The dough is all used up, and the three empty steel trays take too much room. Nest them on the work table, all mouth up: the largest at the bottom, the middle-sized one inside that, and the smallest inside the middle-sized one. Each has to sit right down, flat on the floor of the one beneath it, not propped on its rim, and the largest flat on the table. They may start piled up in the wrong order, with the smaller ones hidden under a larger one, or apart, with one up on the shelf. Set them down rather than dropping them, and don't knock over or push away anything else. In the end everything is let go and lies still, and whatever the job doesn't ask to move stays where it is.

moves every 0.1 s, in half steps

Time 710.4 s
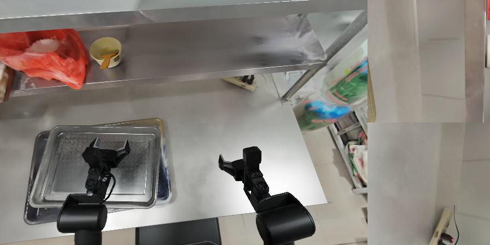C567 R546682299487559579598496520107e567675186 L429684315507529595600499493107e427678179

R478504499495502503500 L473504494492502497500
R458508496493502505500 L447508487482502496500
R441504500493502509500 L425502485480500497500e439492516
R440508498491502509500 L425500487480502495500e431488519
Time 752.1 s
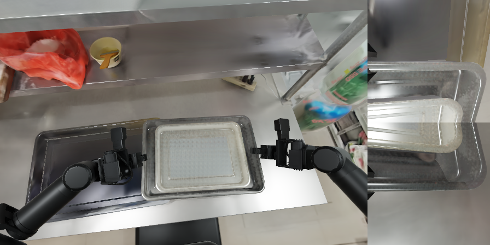C567 R573705305467589531594533505012e622622221 L455704297531588535594465506013e379648221

R442484508503496505490 L445494500
R442484508503496505490 L446494498
R428486506 L432496495502498500490
R415486504 L418496495
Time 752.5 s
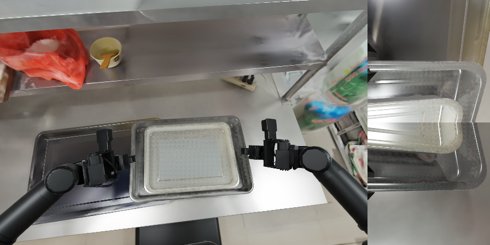C567 R562705305467589530594533506012e619631222 L444704296531588536593465507013e373640215

R441484506 L444496498
R441484506503498505490 L444496498502496502490
R429486504 L432496496
R415486504503498505490 L418496497
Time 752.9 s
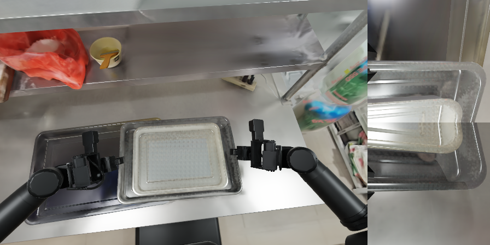C567 R552705304467590530594532507012e616637224 L434704294530588536593465508013e369633211

R438484508503498505490 L443496500
R439484506503498505490 L444496498
R427484504 L432496496
R413484502503496506490 L416498494499496504490
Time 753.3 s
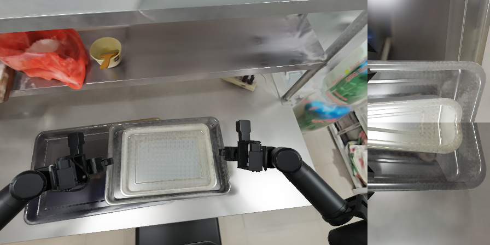C567 R540706304468590530595532507012e611645227 L422703293530588536593465508013e365625207

R439482506503496506490 L442498496
R439482506503498506490e468534516 L442496498
R425484502e457542518 L430496498
R411484500501498506490 L418496495
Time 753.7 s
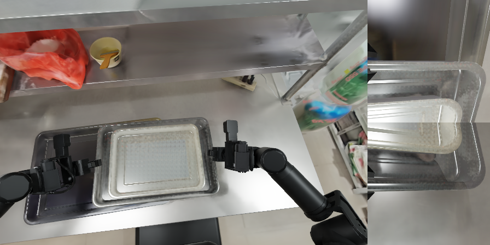C567 R526706303467589530594532508012e603653230 L408704291530588536593465509013e363618204

R439482504501496504490 L444496498
R439482504503496505490 L444496498
R427484502 L432496495502498500490
R411484498501498506490 L417496490
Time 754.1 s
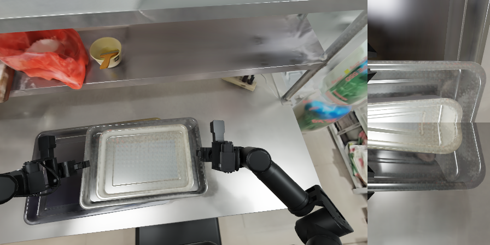C567 R514705303467590530594532509012e595659234 L396703290530588537593465509013e363612201

R437484501501498506490 L442498494
R439484502501498506490 L444498496
R429486502 L434498495500498500490
R413484500503496505490 L419496491
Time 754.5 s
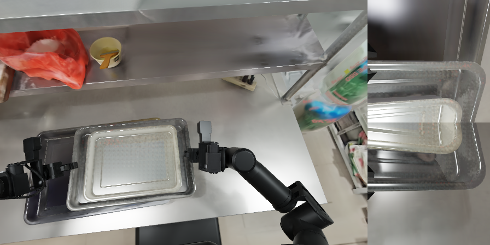C567 R504705302466590529594532510012e588663237 L386703289529588537593465510013e362609200

R439482502503496505490 L444496494
R439482502501498506490 L444496494500496502490
R427486500 L434496495
R411484498501498506490 L419496491
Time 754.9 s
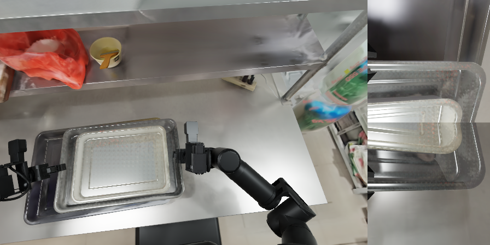C567 R490706301466590529594532511012e577666240 L372704286529588537593465511013e362607200

R437482501501498504490 L444496496
R439480502503498505490 L446496496
R435482503503498505490 L442494496
R433482501501498506490e464496527 L440492496
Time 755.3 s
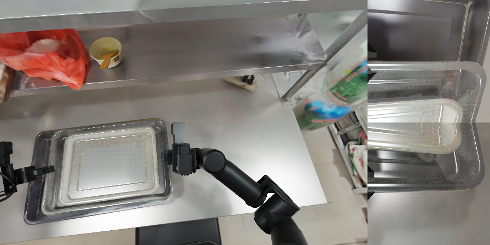C567 R480706301466589529594532511012e569668243 L362704285528589537593465512013e362608200

R445482502501498506490e476492527 L452492499502496502490
R457480504 L464492501
R463482503 L469492502
R465482503 L471494502
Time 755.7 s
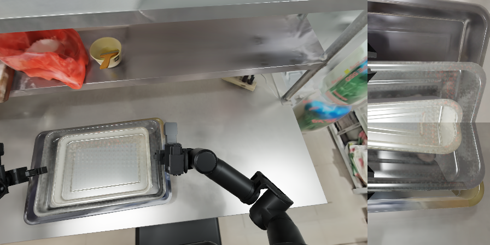C567 R473706300466589529594532512012e565668246 L355704284527589537593466513013e362609200

R469482504e491488521 L475492503
R471480504e497486524 L477492503
R475480505 L481492503
R475482503 L481492503
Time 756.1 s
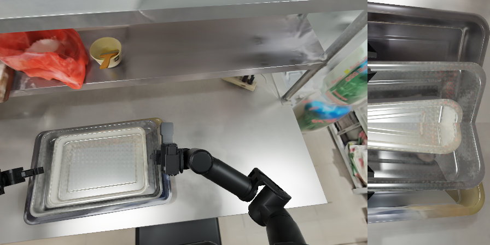C567 R470706300466589529594532512013e564666249 L352704283527589537593466513013e362610201

R475482503 L481492503
R477482505e497486520 L483492504
R481482505e501486520 L487490504
R487480504 L493490505
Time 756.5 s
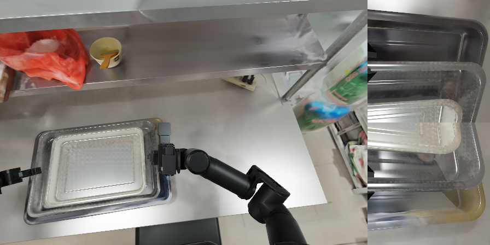C567 R467706300466589529594532512013e563665251 L350704283527589537593466513013e362610201

R489482505 L495492505
R490482503 L495492503
R490482503 L495492503
R490482503 L495492503
R492486503 L497496504
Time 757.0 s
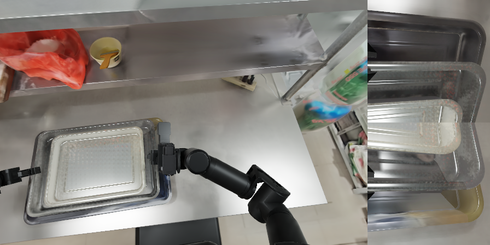C567 R467705301465589529594533512013e563665251 L349703284527589537593466513013e362610201

R492490501
R494492501
R496494499
R496496499
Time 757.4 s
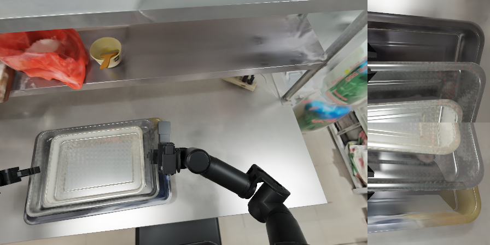C567 R466704301464589529593534512012e563665251 L349703284527589538593466513013e362610201

hold
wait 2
R498518498 L502518498
R496536497 L500536498
R501550494 L505548495
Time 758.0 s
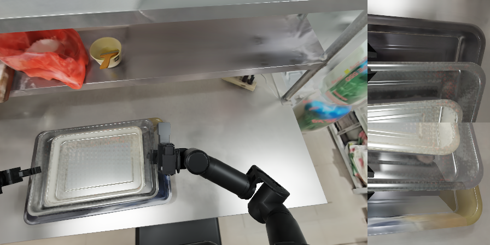C567 R466707301463588530593535513012e563665251 L348707284526589538594467513013e363612202

R503546492 L505544493
R503538494 L506534497
R503530494 L506528497
R503526494e505496505 L506524497
